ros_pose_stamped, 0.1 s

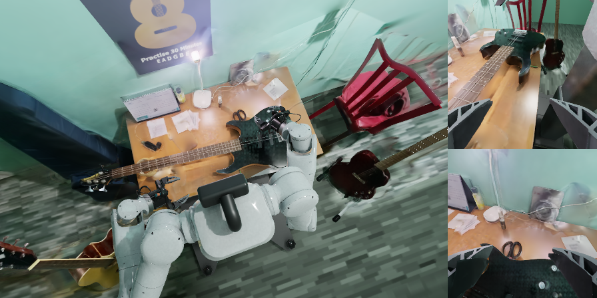R 366 -295 226, 79 23 -57, 28 -96 -1, 79. L 161 164 181, 17 -81 -56, -98 -21 0, 79. Camera 17 8 1245, 23 -7 -97, -31 -95 -1
right_pose: {position: {x: 0.3659, y: -0.2954, z: 0.2263}, orientation: {x: -0.878, y: -0.123, z: -0.458, w: 0.068}}
right_gripper: {position: 0.0788}
left_pose: {position: {x: 0.1613, y: 0.1644, z: 0.1807}, orientation: {x: 0.685, y: -0.556, z: 0.365, w: 0.297}}
left_gripper: {position: 0.0788}

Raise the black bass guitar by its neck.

right_pose: {position: {x: 0.3892, y: -0.2530, z: 0.2346}, orientation: {x: -0.860, y: -0.151, z: -0.476, w: 0.107}}
left_pose: {position: {x: 0.1611, y: 0.1644, z: 0.1808}, orientation: {x: 0.685, y: -0.556, z: 0.366, w: 0.298}}
